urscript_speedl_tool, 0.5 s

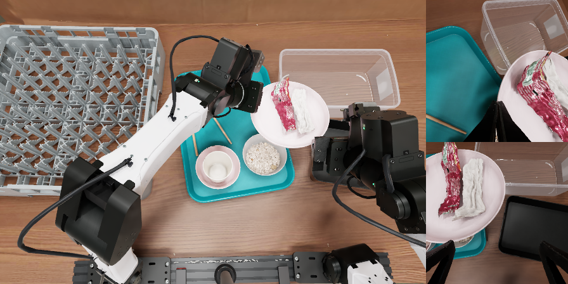R 253 564 189, -1 81 58, 100 0 3, 94. L 95 617 332, 57 75 35, 80 -40 -44, 4. Camera 790, -1 95 33, 100 1 0

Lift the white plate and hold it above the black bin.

speedl(in_tool([0.000, 0.000, 0.001, 0.01, -0.01, 0.01]), a=5) # right
rq_move(0) # right
speedl(in_tool([-0.031, 0.078, 0.037, 0.01, 0.00, -0.01]), a=5) # left
rq_move(255) # left
